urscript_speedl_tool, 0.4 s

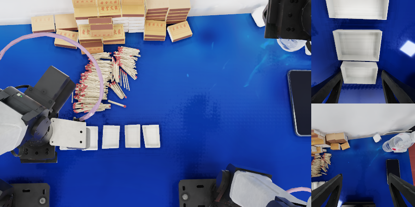R 269 541 284, -1 89 46, 100 1 0, 70. L -151 837 125, -1 100 -1, 3 -1 -100, 61. Camera 852, 10 97 24, 99 -10 0

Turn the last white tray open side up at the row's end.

speedl(in_tool([0.000, 0.000, 0.000, 0.00, 0.00, 0.00]), a=5) # right
rq_move(55) # right
speedl(in_tool([-0.041, 0.009, -0.156, -0.09, -0.04, 0.09]), a=5) # left
rq_move(43) # left
